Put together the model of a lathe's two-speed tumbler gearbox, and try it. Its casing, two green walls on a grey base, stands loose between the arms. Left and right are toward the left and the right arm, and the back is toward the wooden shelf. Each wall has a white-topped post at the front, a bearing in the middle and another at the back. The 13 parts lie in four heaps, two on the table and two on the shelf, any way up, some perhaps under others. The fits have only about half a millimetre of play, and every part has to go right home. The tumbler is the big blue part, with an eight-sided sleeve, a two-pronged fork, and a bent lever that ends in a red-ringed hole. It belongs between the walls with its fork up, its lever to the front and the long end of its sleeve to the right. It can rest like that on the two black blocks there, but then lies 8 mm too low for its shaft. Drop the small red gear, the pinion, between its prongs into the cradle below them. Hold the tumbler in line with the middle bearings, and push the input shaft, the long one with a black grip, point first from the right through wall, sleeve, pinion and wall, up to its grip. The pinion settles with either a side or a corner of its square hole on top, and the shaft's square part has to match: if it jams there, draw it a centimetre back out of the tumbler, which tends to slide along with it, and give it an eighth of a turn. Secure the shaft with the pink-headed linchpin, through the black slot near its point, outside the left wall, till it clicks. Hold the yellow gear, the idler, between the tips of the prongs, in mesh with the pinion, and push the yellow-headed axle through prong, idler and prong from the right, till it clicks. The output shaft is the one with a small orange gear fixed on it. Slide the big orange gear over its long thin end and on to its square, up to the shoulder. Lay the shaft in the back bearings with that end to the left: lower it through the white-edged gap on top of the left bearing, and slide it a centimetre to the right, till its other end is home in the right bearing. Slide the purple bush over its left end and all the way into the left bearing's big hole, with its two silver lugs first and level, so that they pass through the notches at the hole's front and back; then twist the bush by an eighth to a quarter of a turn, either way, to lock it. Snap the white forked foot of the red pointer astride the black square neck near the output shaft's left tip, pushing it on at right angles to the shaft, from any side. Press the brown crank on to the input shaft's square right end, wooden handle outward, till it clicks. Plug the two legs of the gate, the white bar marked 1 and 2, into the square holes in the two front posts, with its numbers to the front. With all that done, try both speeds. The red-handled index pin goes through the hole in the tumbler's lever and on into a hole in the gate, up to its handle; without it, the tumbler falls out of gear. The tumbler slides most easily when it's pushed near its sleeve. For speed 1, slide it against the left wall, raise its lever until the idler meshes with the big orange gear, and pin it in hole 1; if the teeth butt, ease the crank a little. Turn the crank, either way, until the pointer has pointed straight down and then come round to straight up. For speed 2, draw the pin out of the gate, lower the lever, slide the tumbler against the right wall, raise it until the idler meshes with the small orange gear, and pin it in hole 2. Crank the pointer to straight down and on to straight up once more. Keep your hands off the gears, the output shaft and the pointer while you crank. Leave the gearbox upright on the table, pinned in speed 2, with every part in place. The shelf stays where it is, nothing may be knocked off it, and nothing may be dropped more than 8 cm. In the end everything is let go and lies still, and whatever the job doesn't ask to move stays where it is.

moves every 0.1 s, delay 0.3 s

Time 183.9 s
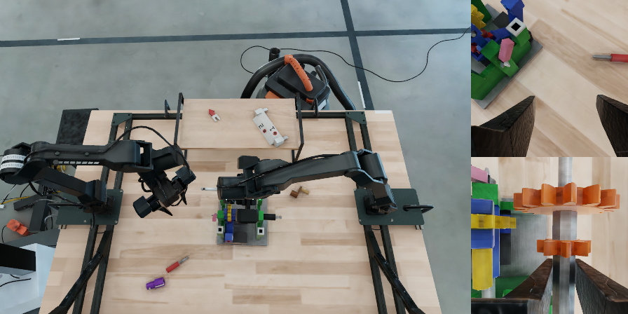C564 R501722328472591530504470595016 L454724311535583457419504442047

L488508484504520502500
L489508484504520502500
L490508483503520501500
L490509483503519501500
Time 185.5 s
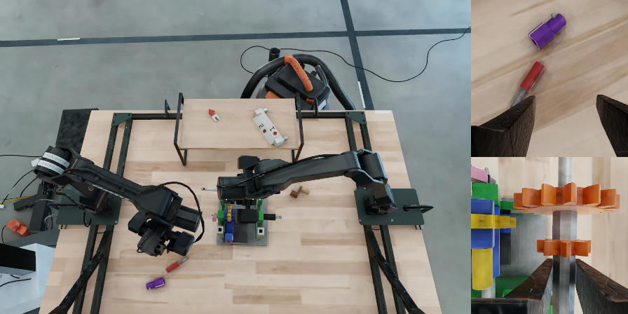C564 R501722328472591530504470595016 L441738285479589460410499544047

L501509482498519503500
L501510482497519503500
L502510483496519503500
L503510483496520504500
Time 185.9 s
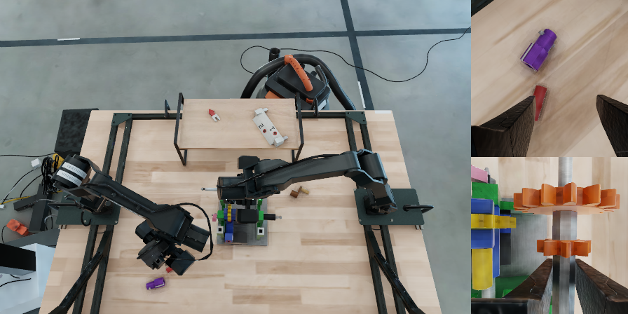C564 R501722328472591530504470595016 L440742278466587465425497567047

L504509484497518503500
L504507486497515503500
L503507490497512503500
L502504495498507501500
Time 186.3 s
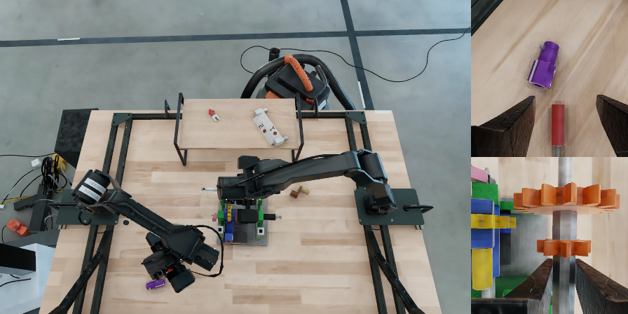C564 R501722328472591530504470595016 L441746272453584472446498584047

L502503495498505501500
L502503495498506501500
L502503495499506502500
L501502496499505501500
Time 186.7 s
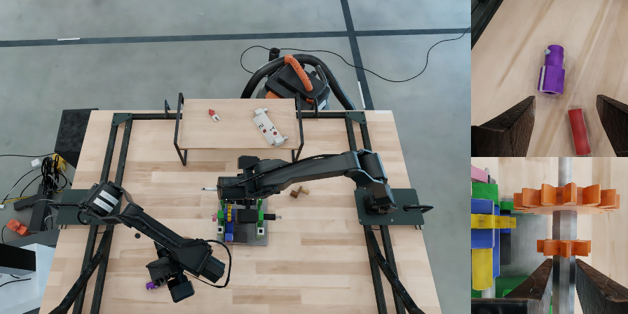C564 R501722328472591530504470595016 L442748268447581476458499591047

L502502496499504501500
L502502496499504501500
L502502496499505501500
L502502497499504501500
